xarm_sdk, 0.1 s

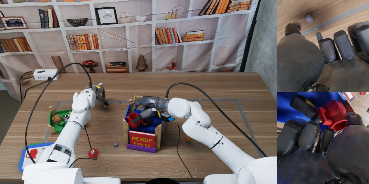R 498 46 168, -18 52 -84, -98 1 21, 42, tips -63 -139 232, -64 -196 232, -28 -136 138, -7 -141 132, 7 -152 120. L 722 213 47, 4 -12 -99, 92 39 -1, 45, tips -69 140 222, -68 195 222, -32 148 126, -15 158 120, 5 162 111. Camera -182 47 963, 73 -2 -68, -4 -100 -1
right.set_servo_cartesian([498.0, 46.5, 168.2, 165.7, 30.2, -97.7])
right.set_gripper_position(373)
right.move_thumb(-63.4, -138.9, 232.3)
right.move_index(-63.6, -195.8, 232.3)
right.move_middle(-28.1, -136.2, 137.7)
right.move_ring(-6.8, -140.8, 132.5)
right.move_little(6.8, -152.2, 120.4)
left.set_servo_cartesian([722.2, 213.3, 47.3, -179.6, 7.1, 112.8])
left.set_gripper_position(399)
left.move_thumb(-68.6, 139.9, 222.1)
left.move_index(-68.3, 194.8, 221.7)
left.move_middle(-31.6, 148.0, 125.6)
left.move_ring(-15.5, 157.6, 120.3)
left.move_little(4.6, 161.9, 111.2)

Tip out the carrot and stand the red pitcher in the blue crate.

right.set_servo_cartesian([496.6, 47.5, 160.5, 165.5, 30.2, -97.6])
right.set_gripper_position(163)
right.move_thumb(-63.5, -138.6, 232.3)
right.move_middle(-28.2, -136.2, 137.6)
left.set_servo_cartesian([722.0, 213.5, 47.3, -179.6, 7.1, 112.8])
left.set_gripper_position(423)
left.move_index(-68.1, 194.3, 221.6)
left.move_middle(-31.6, 148.0, 125.5)
left.move_ring(-15.5, 157.7, 120.2)
